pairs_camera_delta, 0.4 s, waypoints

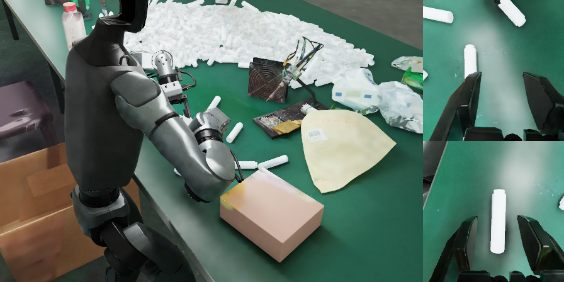R -57 57 982, -38 53 76, 60 -48 64, 41. L -85 -35 1068, 24 97 1, -96 24 -13, 42. Camera 693, 0 -79 -61

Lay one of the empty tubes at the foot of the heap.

R: position x=+0 y=+0 z=+0 grip=+2 | L: position x=+61 y=-7 z=+24 rotation rx=+20.6 ry=+8.1 rz=+14.3 grip=+1
